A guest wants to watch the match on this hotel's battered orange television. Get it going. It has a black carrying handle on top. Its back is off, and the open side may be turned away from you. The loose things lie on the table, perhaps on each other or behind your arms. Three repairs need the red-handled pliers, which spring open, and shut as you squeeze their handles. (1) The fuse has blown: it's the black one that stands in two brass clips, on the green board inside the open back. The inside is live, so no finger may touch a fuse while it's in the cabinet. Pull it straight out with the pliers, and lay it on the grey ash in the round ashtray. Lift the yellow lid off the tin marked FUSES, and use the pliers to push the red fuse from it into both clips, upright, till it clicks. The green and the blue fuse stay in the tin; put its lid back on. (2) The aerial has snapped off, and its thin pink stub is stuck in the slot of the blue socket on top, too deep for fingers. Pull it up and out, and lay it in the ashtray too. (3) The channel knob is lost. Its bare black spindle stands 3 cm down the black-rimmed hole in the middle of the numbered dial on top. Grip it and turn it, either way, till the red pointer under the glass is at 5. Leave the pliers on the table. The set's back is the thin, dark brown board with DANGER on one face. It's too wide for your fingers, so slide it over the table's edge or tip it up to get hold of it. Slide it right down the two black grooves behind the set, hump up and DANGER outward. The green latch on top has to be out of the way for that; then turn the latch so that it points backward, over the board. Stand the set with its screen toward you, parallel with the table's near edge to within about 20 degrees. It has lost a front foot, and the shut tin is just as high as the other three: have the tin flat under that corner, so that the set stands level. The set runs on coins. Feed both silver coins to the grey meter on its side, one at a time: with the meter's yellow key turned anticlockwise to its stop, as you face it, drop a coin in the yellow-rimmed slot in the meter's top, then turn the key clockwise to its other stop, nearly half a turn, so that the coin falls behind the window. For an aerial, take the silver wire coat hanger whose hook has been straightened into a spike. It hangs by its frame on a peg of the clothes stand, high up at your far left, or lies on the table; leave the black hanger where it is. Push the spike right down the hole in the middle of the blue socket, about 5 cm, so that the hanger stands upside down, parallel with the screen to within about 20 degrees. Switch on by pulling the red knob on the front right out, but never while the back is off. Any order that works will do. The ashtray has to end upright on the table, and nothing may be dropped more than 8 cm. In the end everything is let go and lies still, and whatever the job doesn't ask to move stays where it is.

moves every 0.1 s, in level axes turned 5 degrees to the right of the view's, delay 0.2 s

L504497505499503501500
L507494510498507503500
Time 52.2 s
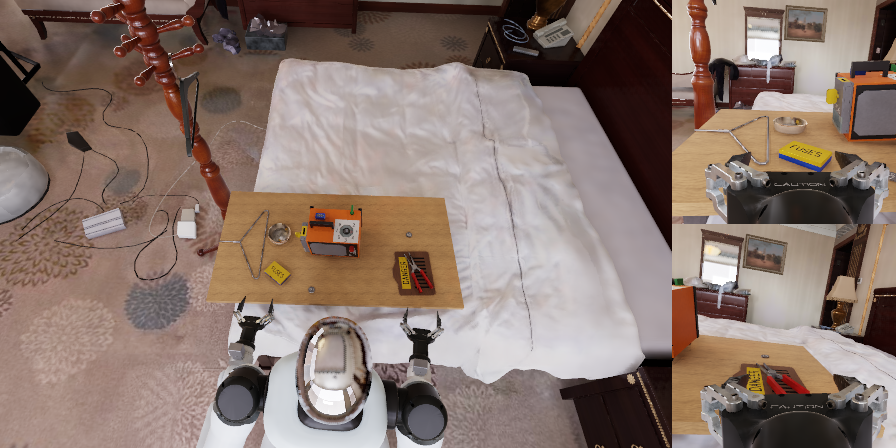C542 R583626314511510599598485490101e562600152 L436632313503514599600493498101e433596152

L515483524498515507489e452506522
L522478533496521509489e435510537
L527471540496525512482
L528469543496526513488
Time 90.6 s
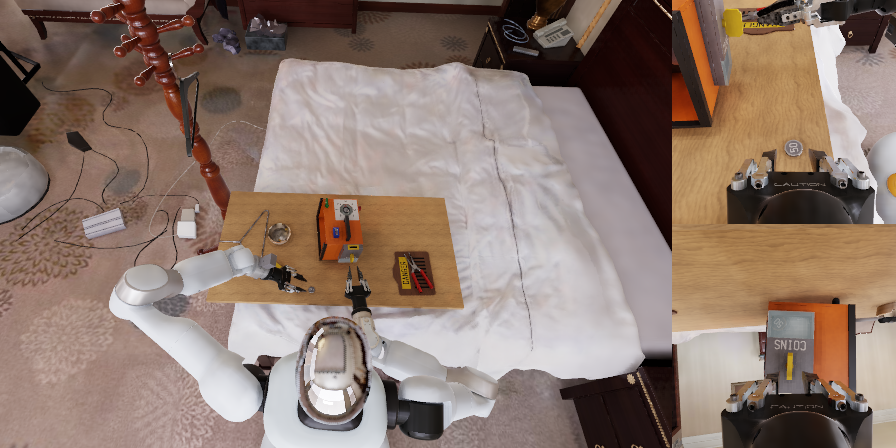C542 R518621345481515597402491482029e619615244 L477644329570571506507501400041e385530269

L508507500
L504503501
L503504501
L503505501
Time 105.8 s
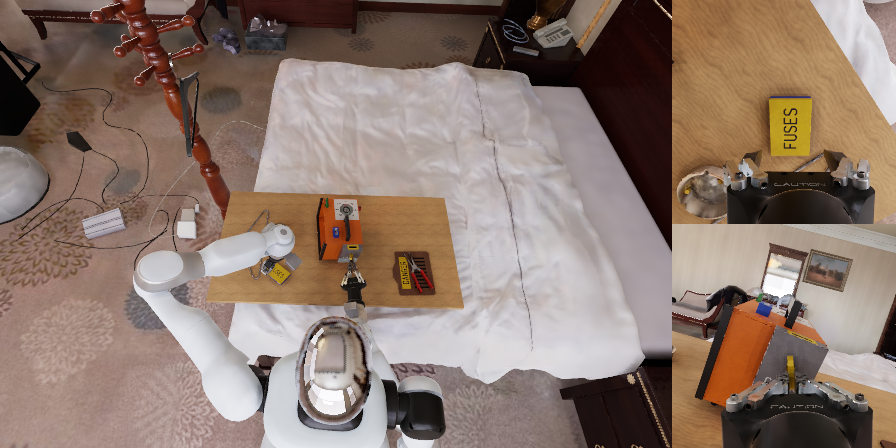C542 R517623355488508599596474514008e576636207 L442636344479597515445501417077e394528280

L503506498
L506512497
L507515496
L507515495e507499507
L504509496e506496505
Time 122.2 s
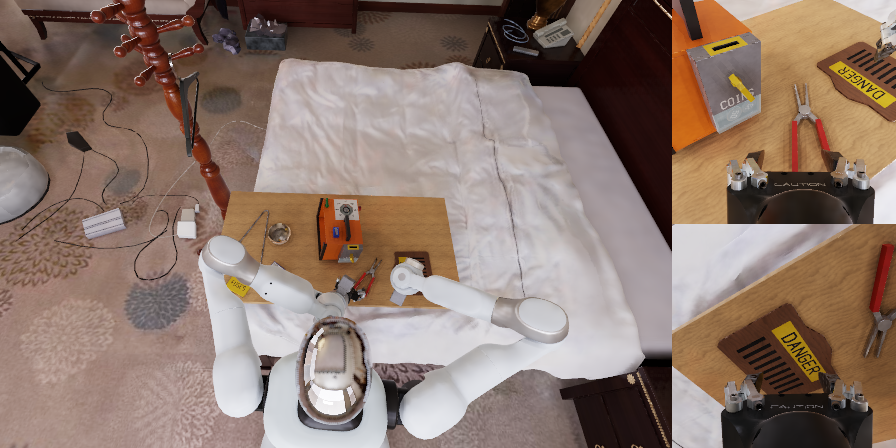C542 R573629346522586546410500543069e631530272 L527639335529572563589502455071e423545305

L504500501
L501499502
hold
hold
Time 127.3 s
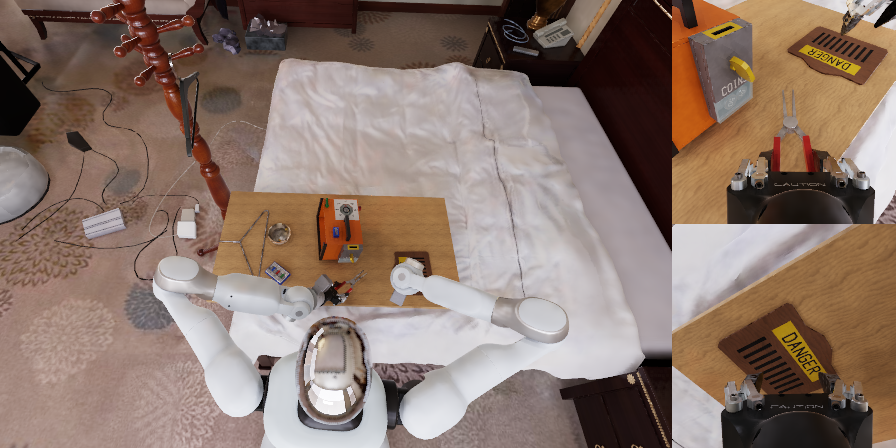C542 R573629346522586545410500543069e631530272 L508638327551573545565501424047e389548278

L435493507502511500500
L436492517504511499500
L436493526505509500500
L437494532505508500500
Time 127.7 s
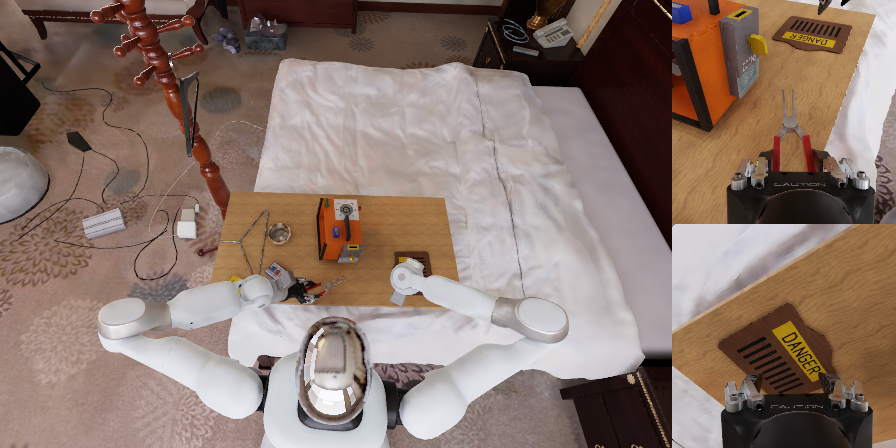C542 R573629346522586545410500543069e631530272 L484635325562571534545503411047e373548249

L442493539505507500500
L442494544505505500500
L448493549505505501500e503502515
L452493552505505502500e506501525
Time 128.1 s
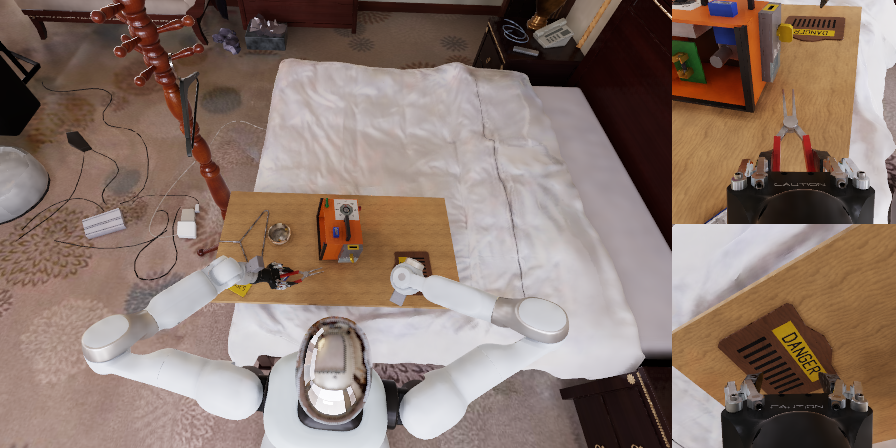C542 R573629346522586545410500543069e631530272 L461633337567568529533508406047e371549242

L460491557504504501500
L463493560503503502500
L473492564503503504500
L481491567502503505500
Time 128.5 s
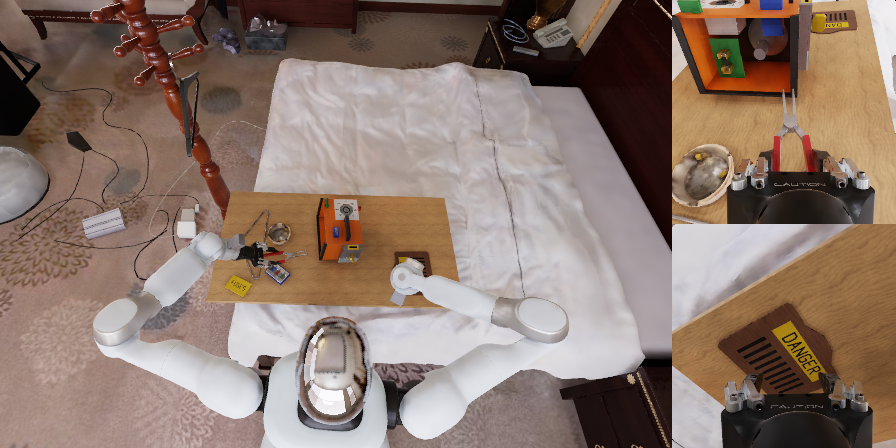C542 R573629346522586545410500543069e631530272 L445631357568568527525512404047e375548255

L499489566499503506500e535504562
L510489565496503507500e545506565
L529489552496503505500
L537492541496501505500
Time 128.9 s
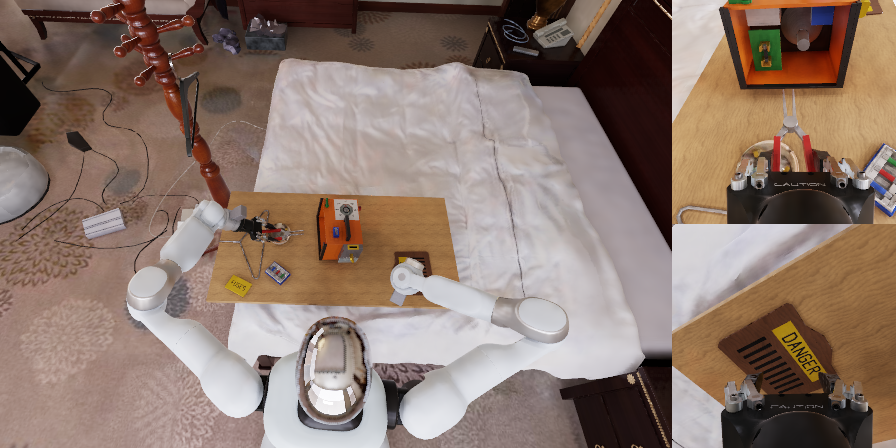C542 R573629346522586545410500543069e631530272 L444629381563575519517510402047e387547277

L536498522497501503500
L532500513
L519501507
L515498504
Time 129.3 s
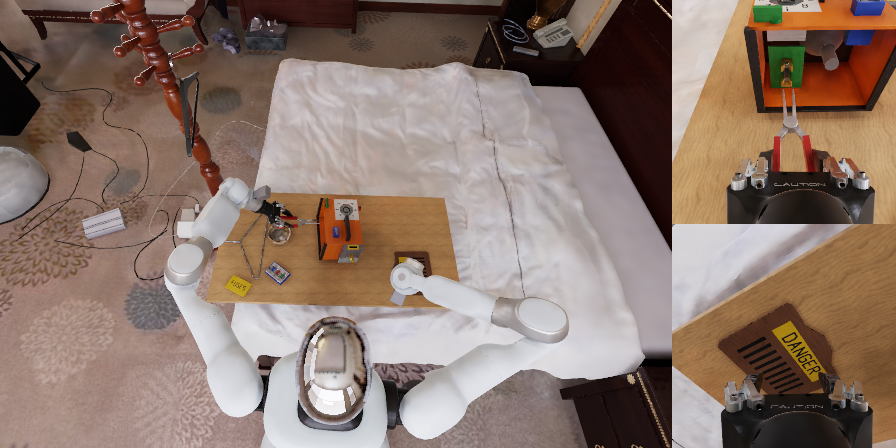C542 R573629346522586545410500543069e631530272 L458628392560579515516507402047e401548292

L509497503
L506497502
L503497503
L503497502
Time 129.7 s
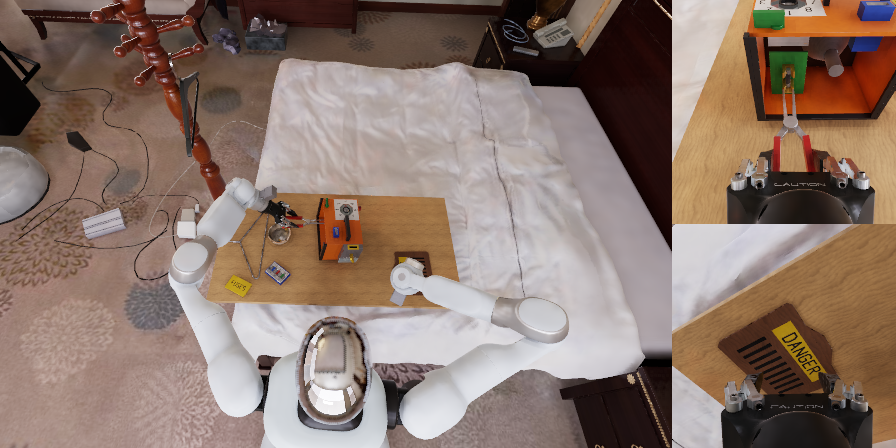C542 R573629346522586545410500543069e631530272 L461629392560579515516507402047e403548293

L503497502
L503496502
L503496502
L503496502
L503496503
L502496503
L501498502e498504499
L501498502
hold
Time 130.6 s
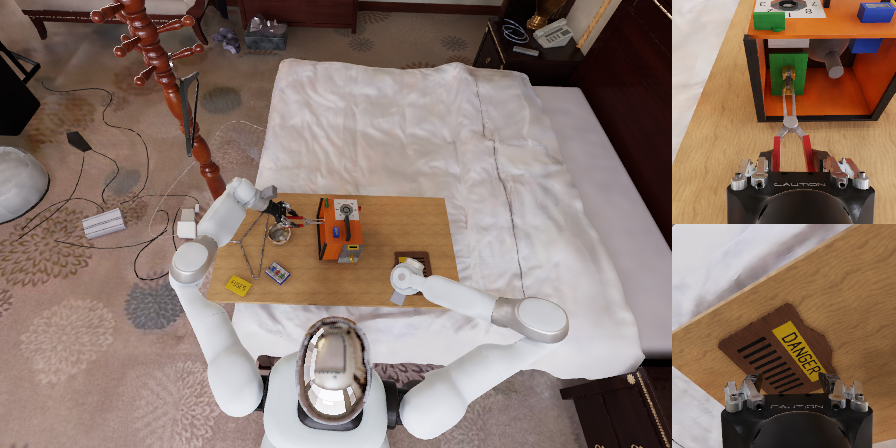C542 R573629346522586545410500543069e631530272 L461628392560579515516507402047e403548293

hold
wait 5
L505500500501501500500
L509501500
L508501500
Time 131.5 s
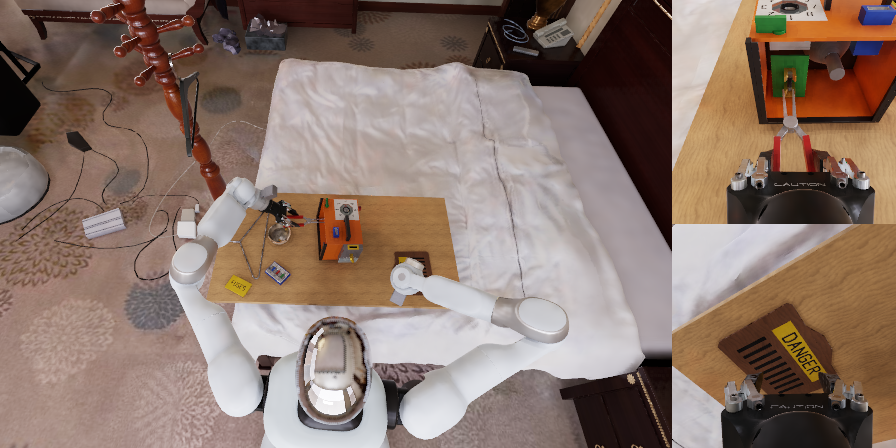C542 R573629346522586545410500543069e631530272 L462628393560578516516508402047e403549293

L508501500
L509500501
L510500501
L510501501
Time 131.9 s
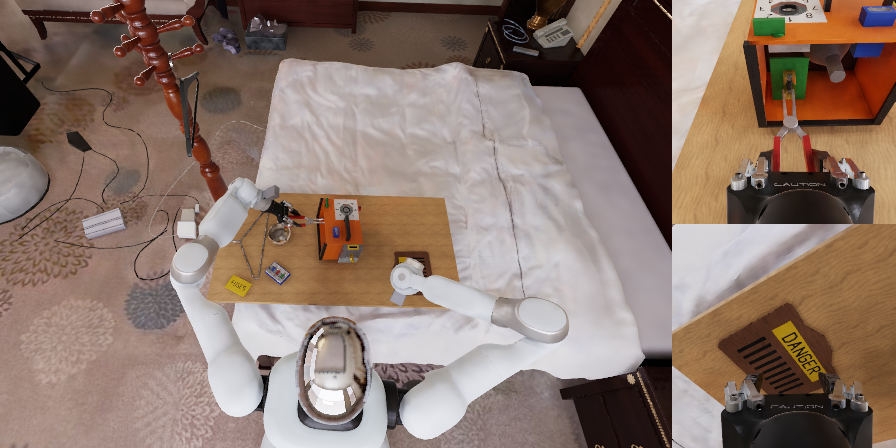C542 R573629346522586545410500543069e631530272 L464628393560578516515508402047e403549294

L509501501
L510500501
L507499501500501499490
L505500500
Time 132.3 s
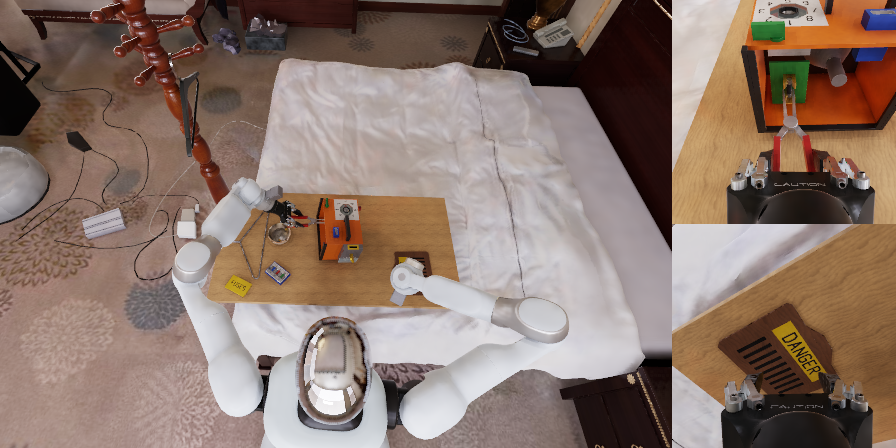C542 R573629346522586545410500543069e631530272 L467629394560579516515508402047e404549295

L502500500500500499460
L502500500500500499460
L502500500500500500460
L502499500501500500460
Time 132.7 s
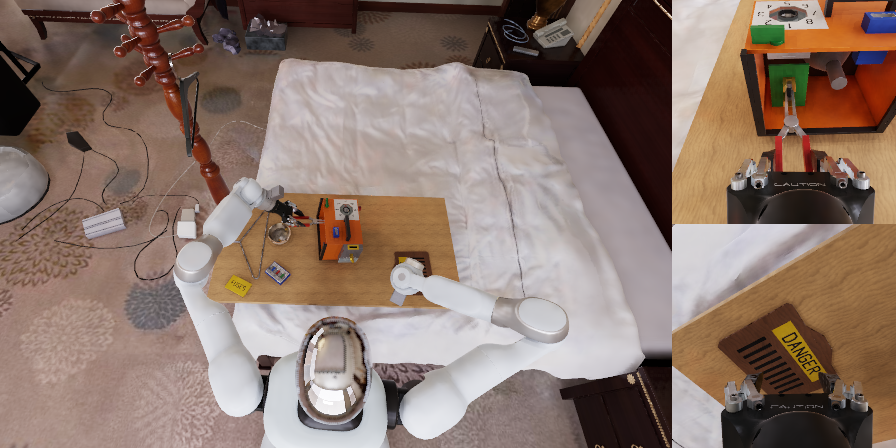C542 R573629346522586545410500543069e631530272 L467629394561578515515508401042e405550295

L502499500
L502500500
L502499500
hold
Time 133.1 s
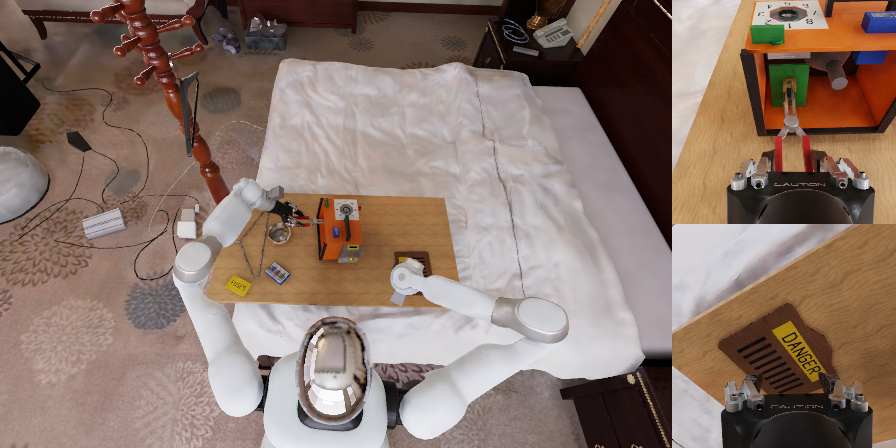C542 R573629346522586545410500543069e631530272 L467629394561578516515509402042e404550295

L502499500
L502500500
L502500500
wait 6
L497499499
L492498498
L488498497
L486499497
L484500497
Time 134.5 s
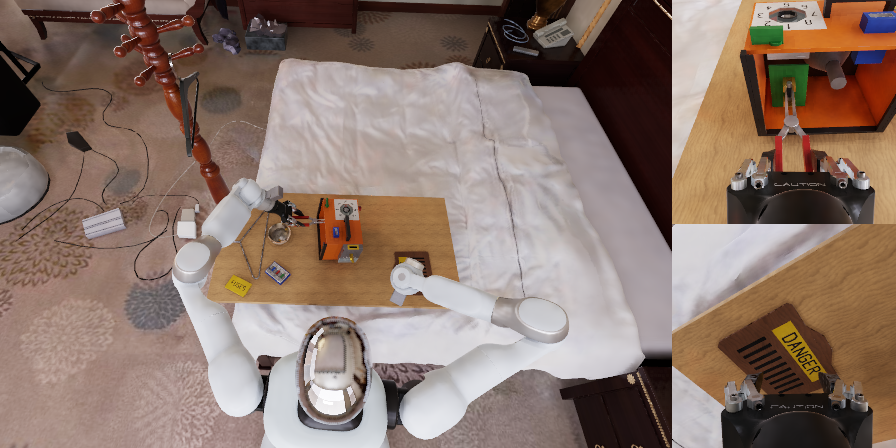C542 R573629346522586545410500543069e631530272 L466628393561578516515509402042e403549294

L484500497
L472498496
L461495494
L461493496503504509490
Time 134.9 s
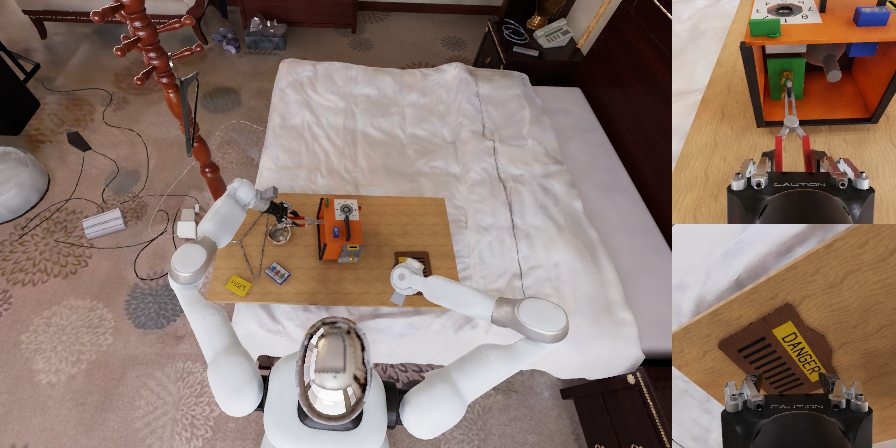C542 R573629346522586545410500543069e631530272 L461627391561577515513509401042e401548292

L470491497506509517490
L488486498508513521490
L494488498508515523490
L497489498508515524490
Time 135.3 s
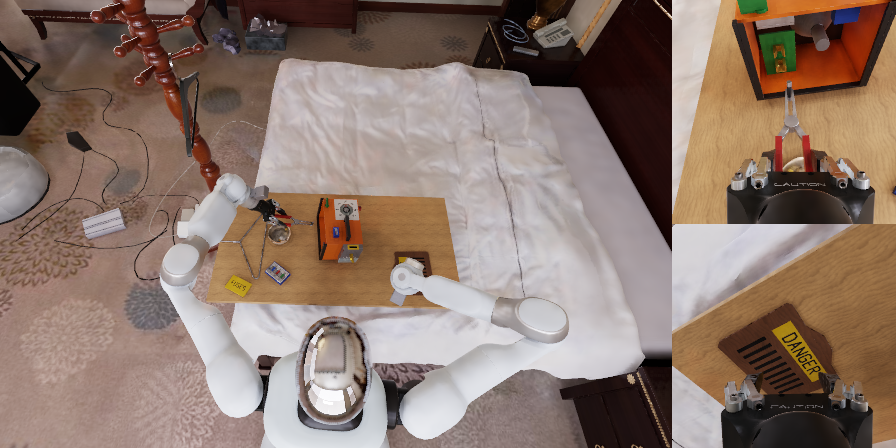C542 R573629346522586545410500543069e631530272 L447624390545588516500518402042e400542290

L495489498508515524490
L495489497508515524490e505480498
L495489498509515524490e505482498
L498489498508515522490
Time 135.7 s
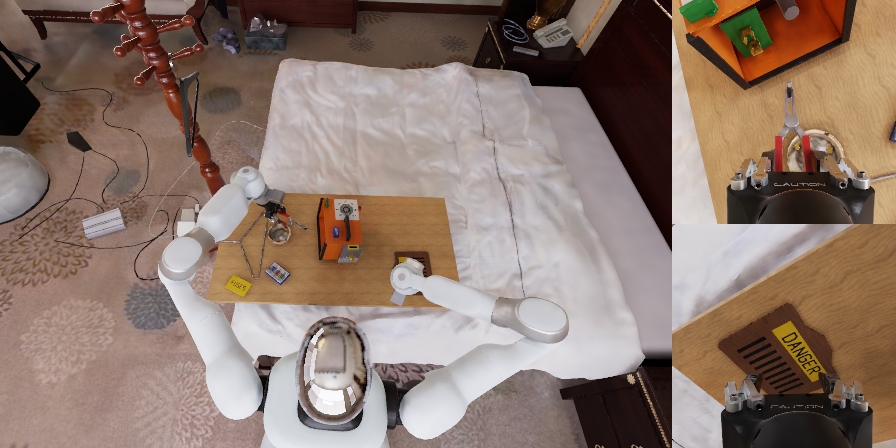C542 R573629346522586545410500543069e631530272 L444620390515597521470524408042e403531290

L497488498508515523490
L495489498509514524490
L495490497509514524490
L495490496508515524490
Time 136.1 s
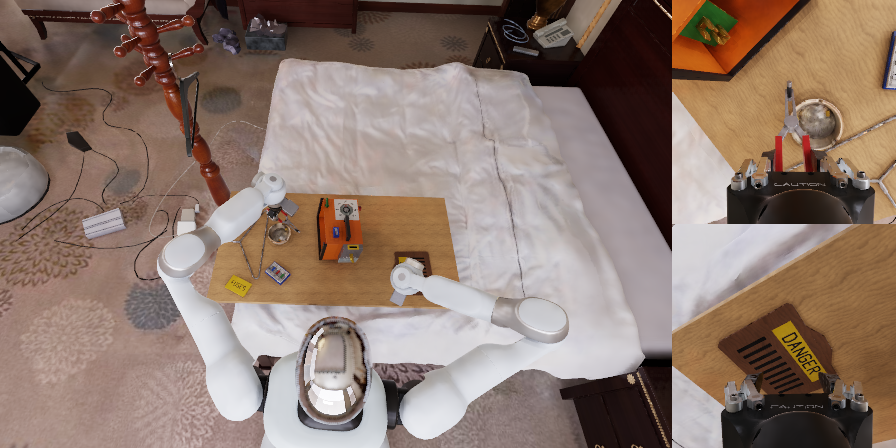C542 R573629346522586545410500543069e631530272 L443615390488593534443521421042e407523289

L495490497508515524490
L496491498507513522490e508490500
L496492497506512520490e506493500
L497495497505508514490
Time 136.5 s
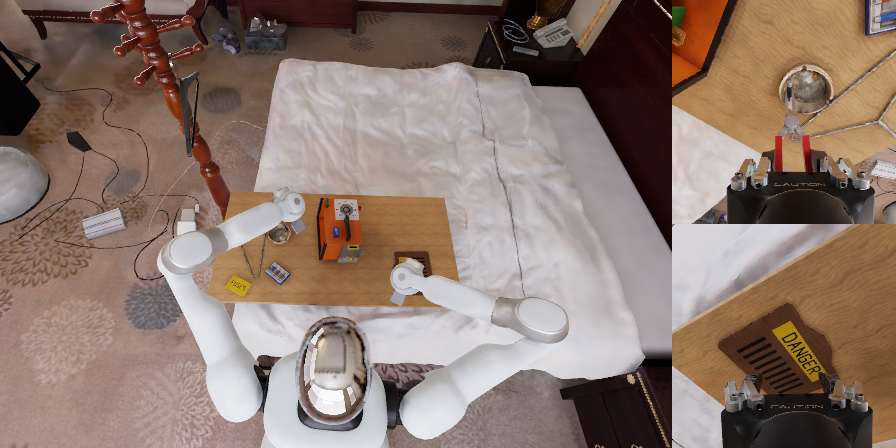C542 R573629346522586545410500543069e631530272 L441610390466580550423506437042e411516289

L497497497503505509490
L496498499501502504490
L497498500
L497498501
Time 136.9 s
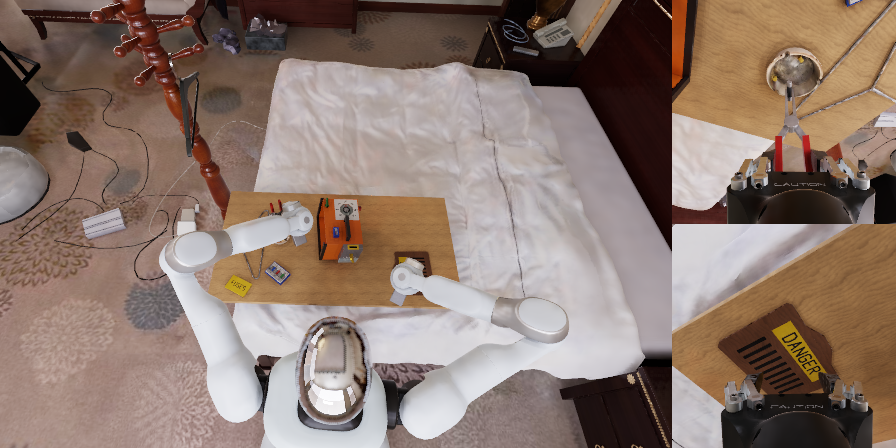C542 R573629346522586545410500543069e631530272 L440608389460572557417498445042e413514289

L497499501
L497499501
L497499501
L497499501
L498499501
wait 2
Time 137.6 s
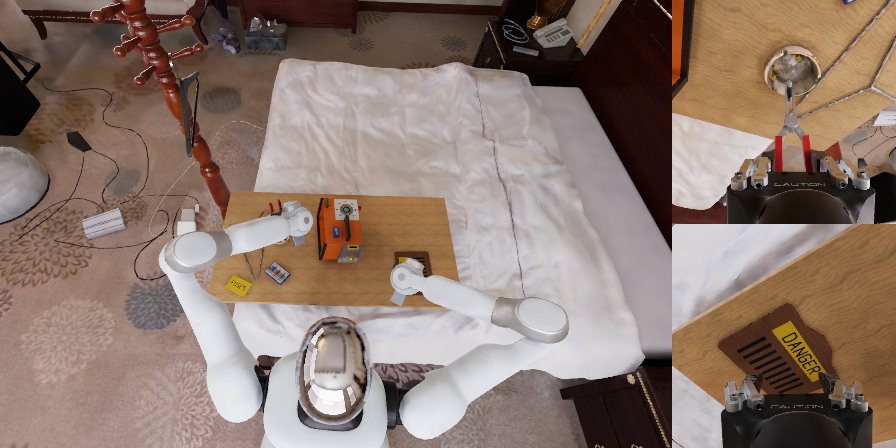C542 R573629346522586545410500543069e631530272 L440608390460572557417498444042e413514289

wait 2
L501509500
L502517501
L503520500
L503515500
L502509501
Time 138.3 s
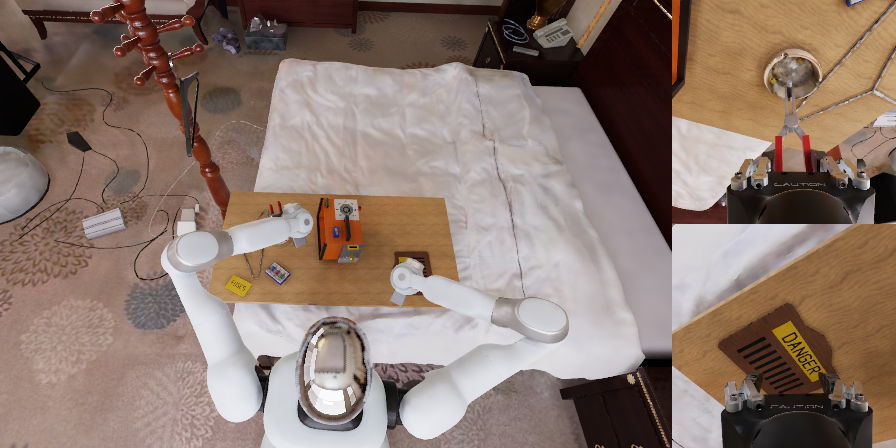C542 R573629346522586545410500543069e631530272 L440613390459572556417497444042e414516290

L502508501
L501508501
L502509500
L502508500
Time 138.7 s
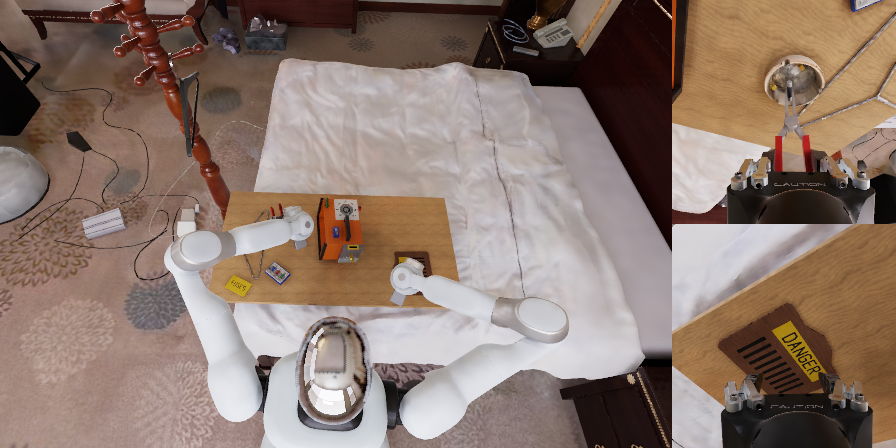C542 R573629346522586545410500543069e631530272 L440616390460572557417498444042e414517292

L502508500
L501507500
L501504500
L502501501
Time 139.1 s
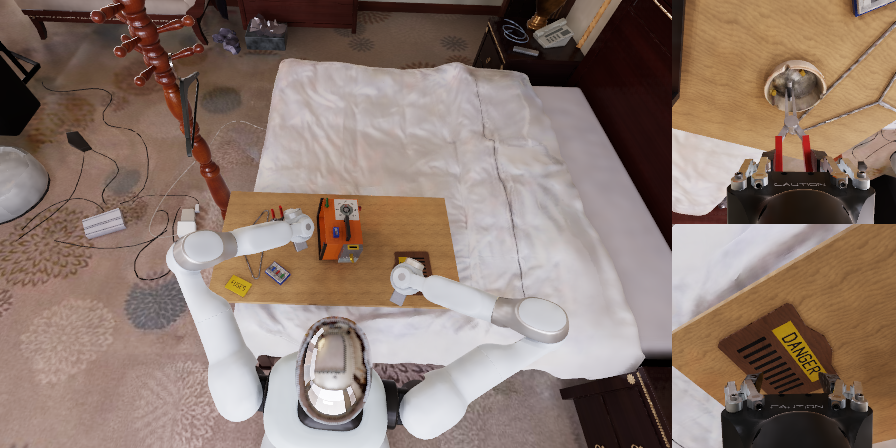C542 R573629346522586545410500543069e631530272 L440619390459572556417497444042e415519293

L502500501
L502500501
L502500500
L502501500
L502501500
L502501500
L502501500
L502501500
hold
hold
L501500500500500500509
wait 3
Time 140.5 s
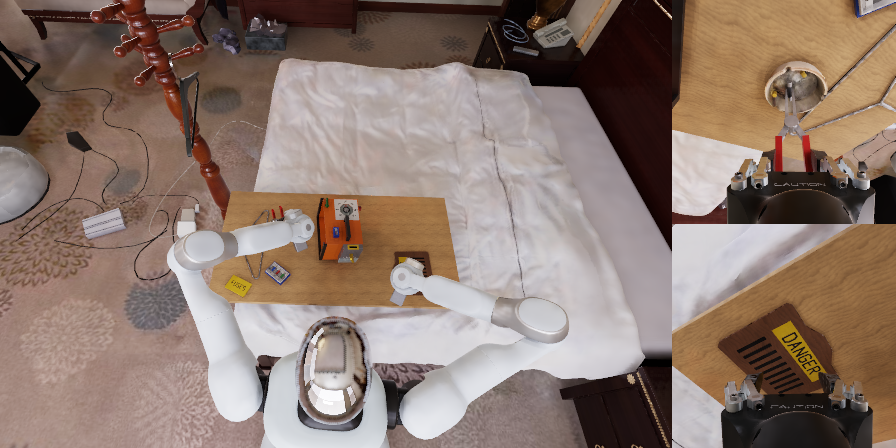C542 R573629346522586545410500543069e631530272 L440619390460572557417498444042e415519293

hold
hold
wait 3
L494488496
L488476492
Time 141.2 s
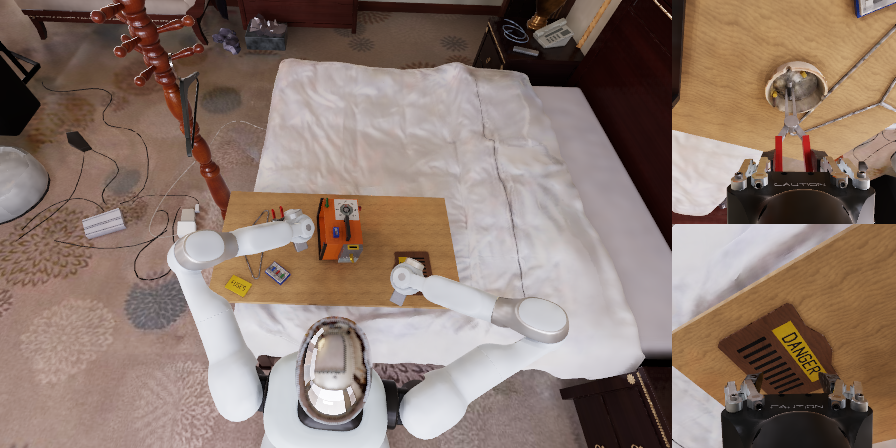C542 R573629346522586545410500543069e631530272 L440619390460572557417498444043e414518292

L495465493502501501500
L507462493503503502500
L528458496503506504500
L542454499503507505500
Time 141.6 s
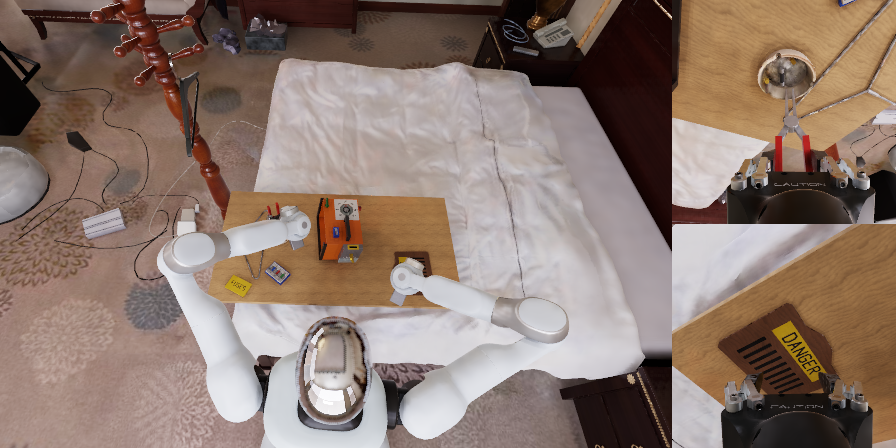C542 R573629346522586545410500543069e631530272 L439607387459570559416497445043e413512288

L550453498501507505500
L548453497499506506500
L549454499498506505500
L551456500497506504500
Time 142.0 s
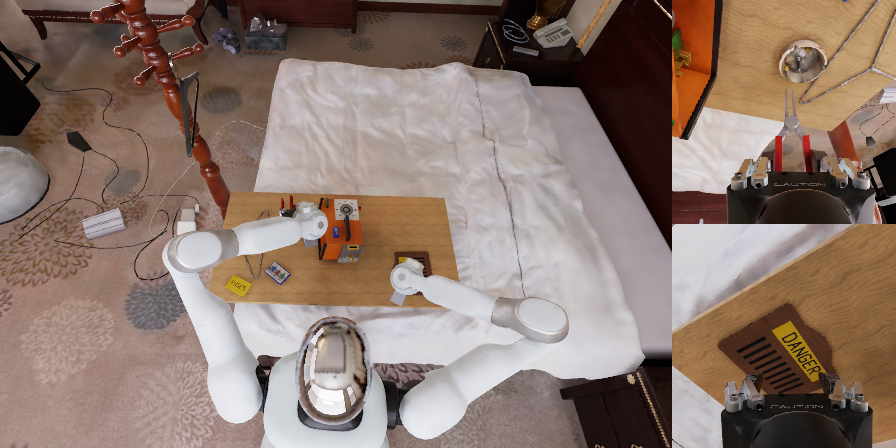C542 R573629346522586545410500543069e631530272 L457589386459567562412490453043e422504287

L553462504497508503500
L558467508497510502500
L559478513498511501500
L561484518500512500500
